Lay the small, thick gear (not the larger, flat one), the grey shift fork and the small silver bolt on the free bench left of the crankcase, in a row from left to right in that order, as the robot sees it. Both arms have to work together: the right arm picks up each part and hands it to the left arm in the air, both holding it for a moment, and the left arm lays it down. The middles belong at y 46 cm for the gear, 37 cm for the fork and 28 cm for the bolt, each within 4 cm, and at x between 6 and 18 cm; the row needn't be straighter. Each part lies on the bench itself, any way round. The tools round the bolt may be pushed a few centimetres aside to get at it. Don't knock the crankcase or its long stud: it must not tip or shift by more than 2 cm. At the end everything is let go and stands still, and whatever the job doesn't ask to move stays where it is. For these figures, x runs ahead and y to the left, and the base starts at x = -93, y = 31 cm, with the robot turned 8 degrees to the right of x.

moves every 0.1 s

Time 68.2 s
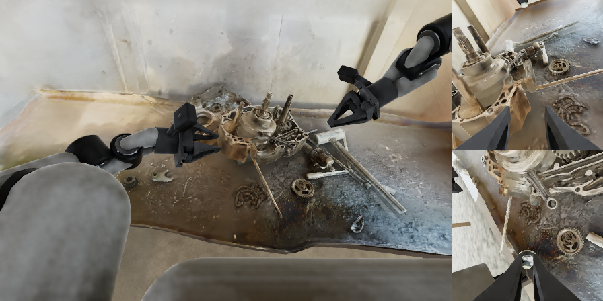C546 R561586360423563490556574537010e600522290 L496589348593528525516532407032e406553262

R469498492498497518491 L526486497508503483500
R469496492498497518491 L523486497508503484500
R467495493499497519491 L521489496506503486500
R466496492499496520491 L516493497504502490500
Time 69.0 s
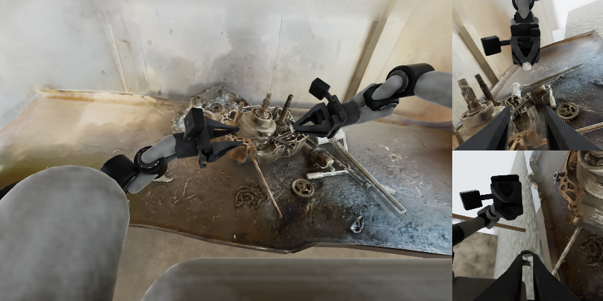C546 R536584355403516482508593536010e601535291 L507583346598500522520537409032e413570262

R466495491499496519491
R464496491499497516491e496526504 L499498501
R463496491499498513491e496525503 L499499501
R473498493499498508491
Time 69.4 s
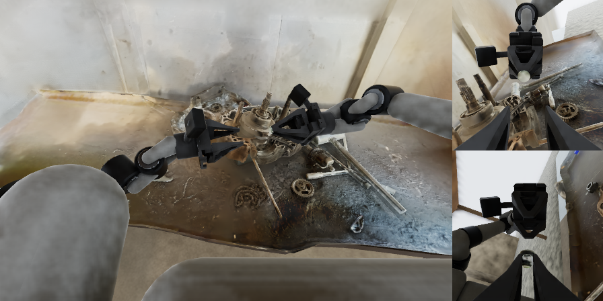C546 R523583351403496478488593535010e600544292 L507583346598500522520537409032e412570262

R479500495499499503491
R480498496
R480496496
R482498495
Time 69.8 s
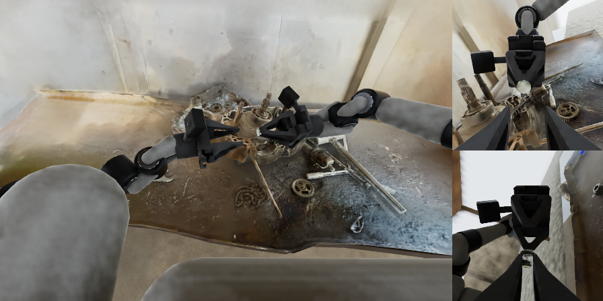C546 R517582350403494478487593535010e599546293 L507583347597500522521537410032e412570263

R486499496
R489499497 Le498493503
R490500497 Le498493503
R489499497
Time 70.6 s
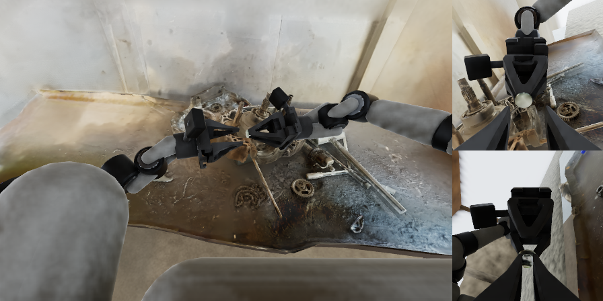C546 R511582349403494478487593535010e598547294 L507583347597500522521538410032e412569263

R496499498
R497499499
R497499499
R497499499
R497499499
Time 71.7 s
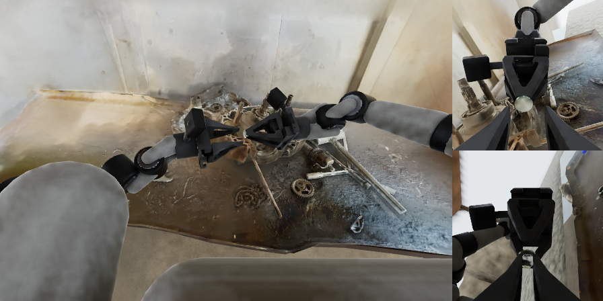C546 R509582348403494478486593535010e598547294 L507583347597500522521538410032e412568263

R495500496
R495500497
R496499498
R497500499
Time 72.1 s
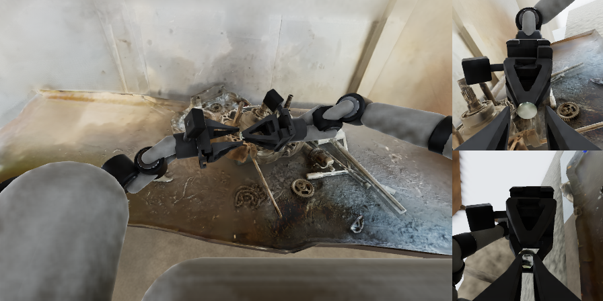C546 R507582347403494478486593535010e598548294 L507583347597500522521538410032e412568263

R498499499
hold
hold
hold
hold
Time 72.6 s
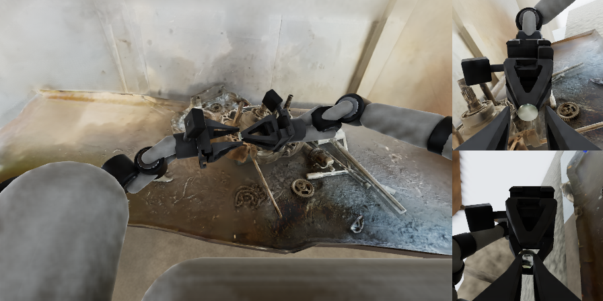C546 R507582346403494478486593535010e598548294 L507583347597500522521538410032e412568263

L499499500500500500468
L499499500500500500468
L500499500500500500483
L500499500500500500485
L500499500500500500485
L500499500500500500485
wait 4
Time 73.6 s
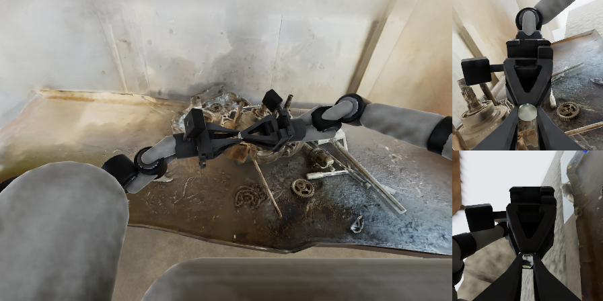C546 R507582347403494478486593535010e598548294 L507583347597500522520538410017e412568263

R500499500501500500526
R500499500501500500526
R500499500500500500516
hold
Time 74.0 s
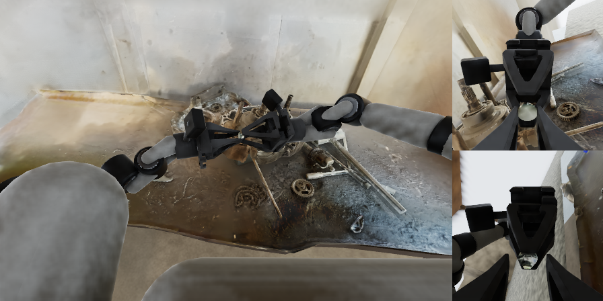C546 R506582346403494478486593535034e598548294 L507583347597500522520538410017e412568263

hold
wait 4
R507500502
R513500503
R524501505 L491499498
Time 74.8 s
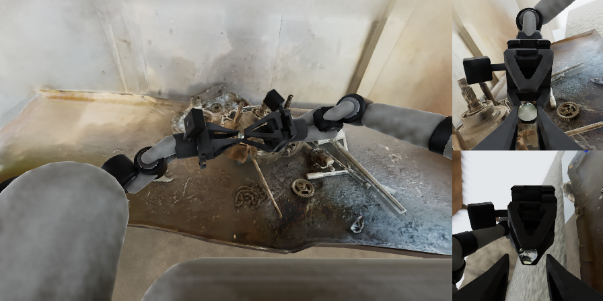C546 R509582347403493477485593535034e598547293 L506582346597500522520538410017e412568263

R531501506 L483499496
R537502502 L477505498500500501490
R538501498 L476512500498499503490
R528501498 L482511500498499503490
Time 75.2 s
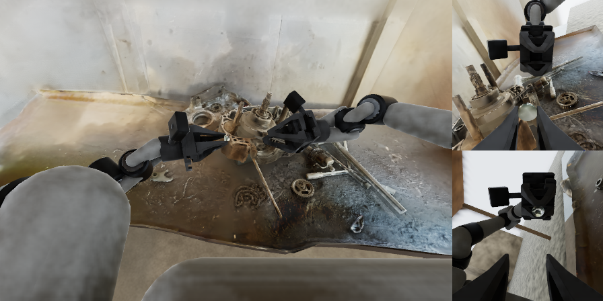C546 R522584347403494478486593535034e602545290 L498585347597503524521537410017e409562262

R525500498 L488508500496499508490
R527500496 L489510502492498513490
R527500496 L487513505490497517490
R523500498 L487511507491497516490
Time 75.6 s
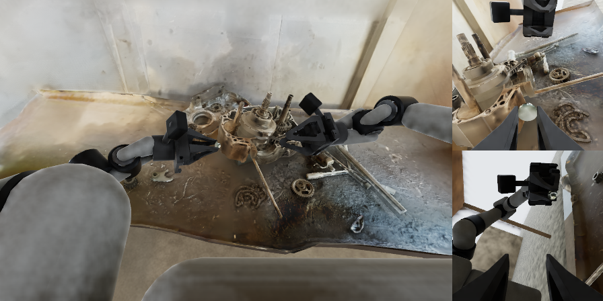C546 R531584345403494477486593534034e604543287 L494590347595520525518531407017e406554262

R512499499e505503494 L487514507491497516490
R505500501e503506497 L487515507491497516490
R501501498 L487516506491497516490
R500502497 L488518505491498516490
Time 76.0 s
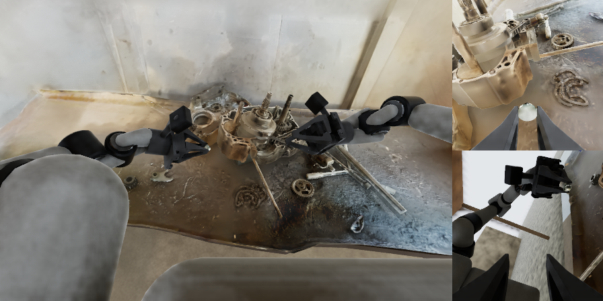C546 R534584346403494478486592536034e606544286 L487597352585544527518523404017e405547264

R499500498 L488518505491498516490
R499499498 L489517506490498516490
L489516506491498516490
L488515507491498515490e506502513
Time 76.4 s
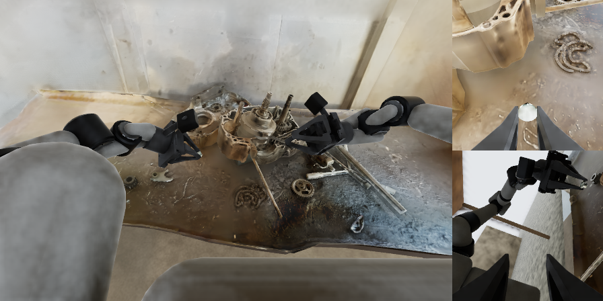C546 R534584345403494478486593535034e606544286 L480607354569569522518513402017e407547267

L488516507491497516490e507503515
L487515510491497516490
L491512509491497515490
L491515506491497515490
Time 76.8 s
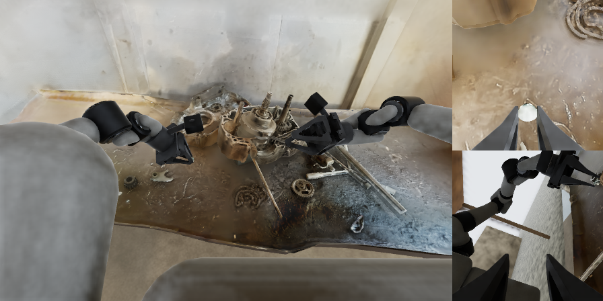C546 R534584345403494478486593535034e606544286 L474615357549586514521504402017e410550273

L493520506493498512490
L493523508496499508490
Re501505498 L496517504497499504490
Re502505498 L500515500
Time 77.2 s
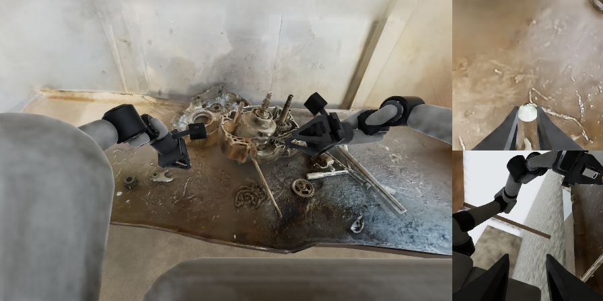C546 R534584345403493477486593535034e606545286 L471623359540591510523501403017e413554278

L500514501
L500516500
L502515498
L503510499
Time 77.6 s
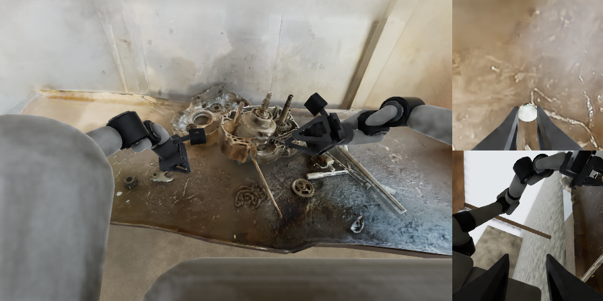C546 R534584345403493478485593535034e606545285 L471628359539591510524500403017e415557278

L502508500
L502507500
L502508500
L502509500
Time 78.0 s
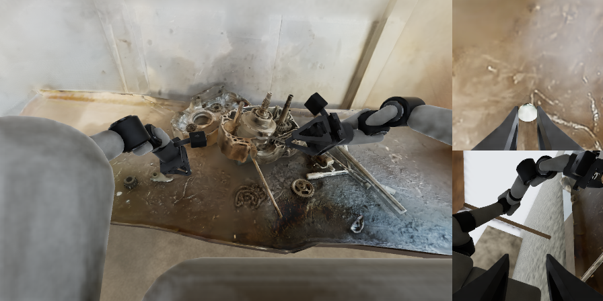C546 R534584345403493478485593535034e606545285 L471631359539591510523500403017e415558278

L501508500
L502505500
L502502500
L502501501
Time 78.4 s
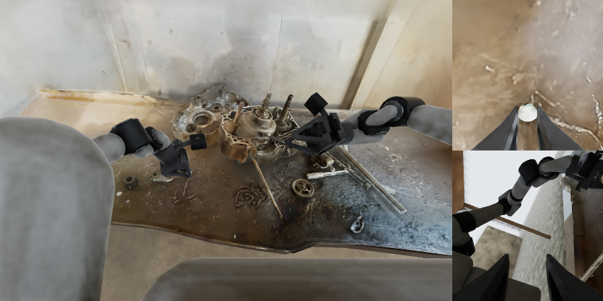C546 R534584345403493478486593535034e606545285 L471633359539591509523500403017e416559278

hold
hold
hold
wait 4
L500499500500500500521
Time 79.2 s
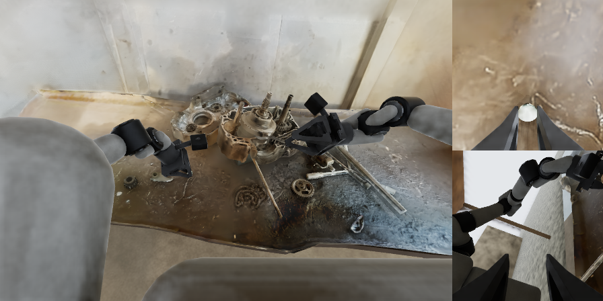C546 R534584345403493478486593535034e606545285 L471633359539591510523500403017e416560278

L500499500500500500521
L500499500500500500518
hold
hold
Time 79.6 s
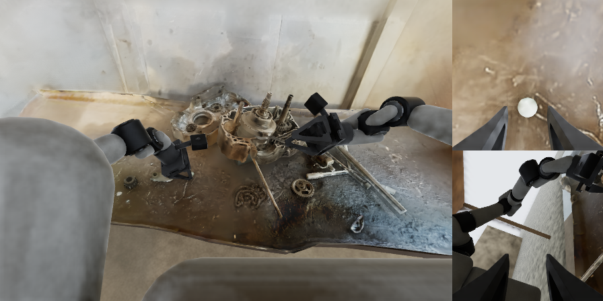C546 R534584345403493478486593535034e606545285 L471633359539591510523500403036e416559278

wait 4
L497493499
L495486498
L491476497
L489470497
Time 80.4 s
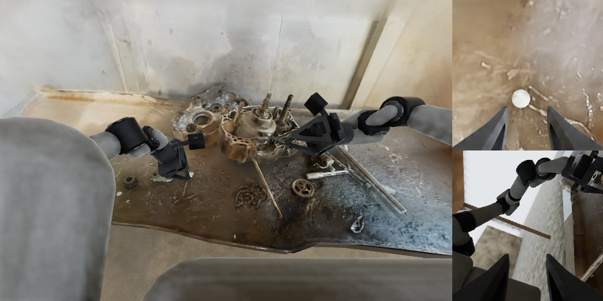C546 R534584345403493478486593535034e606545285 L470631358540591509523500403036e414557277

L484462500
L484459497
L485462495
L486465496
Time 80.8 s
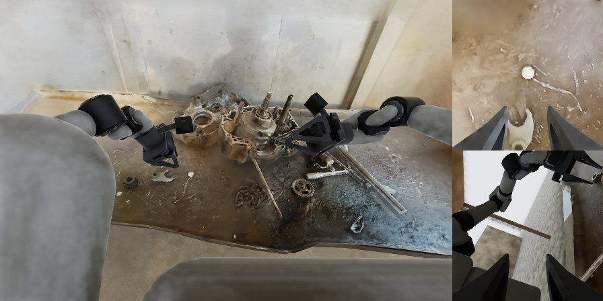C546 R534584345403493478486593535034e606545285 L463616357539591510523501403036e410546274

L490473495
L493478497
L498486497
L501492498
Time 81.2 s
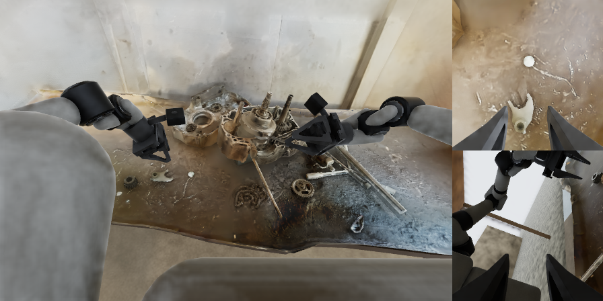C546 R534584345403493478486593535034e606545285 L459610357538592511524501403036e408541272

L504495498
L504495498
L504495498
L504495498
L502495499
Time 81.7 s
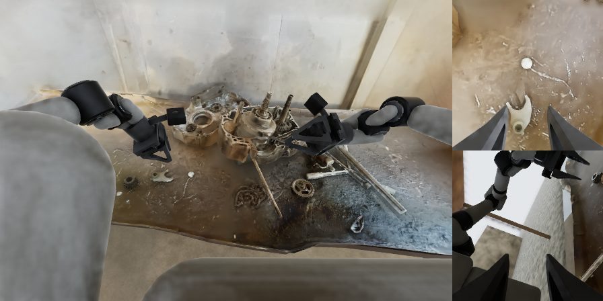C546 R534584345403493478486593535034e606545285 L460609356539591510523500403036e408540272

L500497500
L500498500
hold
hold
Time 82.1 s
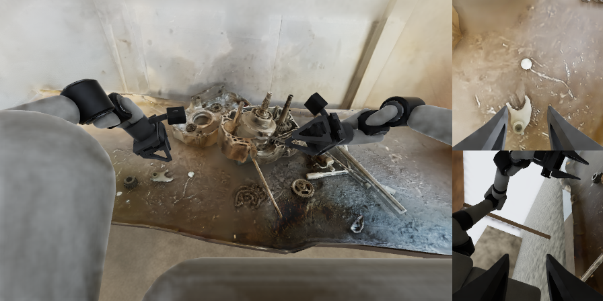C546 R534584345403493478486593535034e606545285 L460609356539591510523500403036e408540272

hold
hold
hold
hold
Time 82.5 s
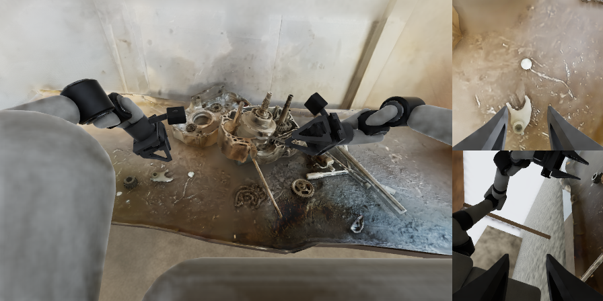C546 R534584345403493478486593535034e606545285 L460609356539591510523500403036e408540272

hold
hold
hold
hold
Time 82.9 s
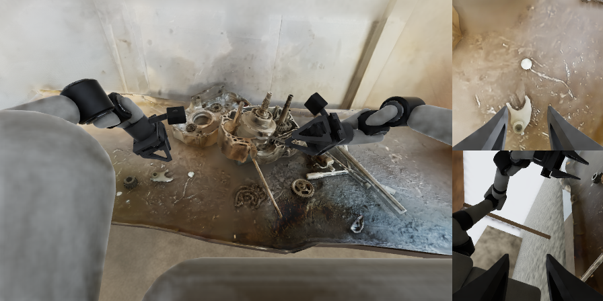C546 R534584345403493478486593535034e606545285 L460609356539591510523500403036e408540272

hold
hold
hold
hold
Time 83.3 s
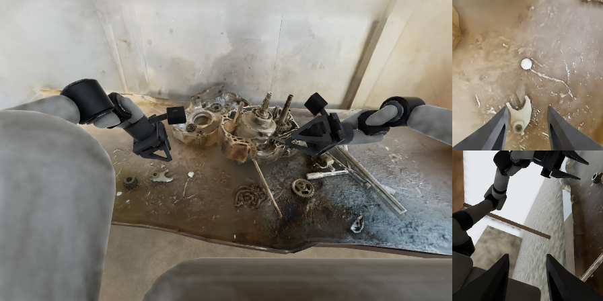C546 R534584345403493478486593535034e606545285 L460609356539591510523500403036e408540272

done
